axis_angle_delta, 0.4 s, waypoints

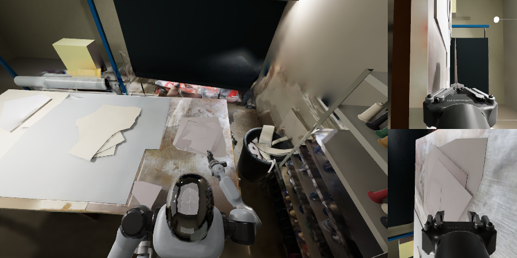R 628 -122 83, 82 21 -54, -52 -14 -84, 55. L 142 304 64, 99 14 0, 0 0 100, 2. Camera -130 -2 1260, 66 1 -75, 6 -100 3

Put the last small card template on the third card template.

right position: -8.1 -12.2 2.7; rotation: 0.01 0.24 -0.97 2.6; gripper: 5.6
left position: 13.9 -7.2 1.4; rotation: -0.04 0.35 -0.94 6.1; gripper: 0.0
